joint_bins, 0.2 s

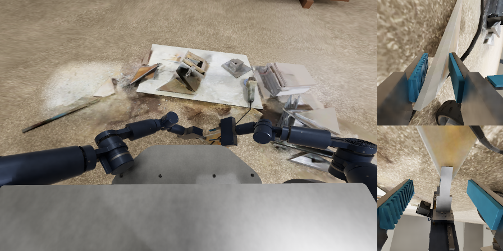R joints 138 -58 -2 89 74 -26 -40, 436 -152 147, 12 68 -73, -99 5 -12, 58. L joints -119 -120 136 -17 -71 34 9, 435 -107 93, -3 -78 -63, -13 -62 77, 23. Torso joints 11. Base. Camera 153 -2 874, 44 -1 -90, -1 -100 1

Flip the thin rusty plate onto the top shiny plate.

130 133 130 133 132 125 126 158 128 128 128 128 128 128 128 0 128 128 128 128
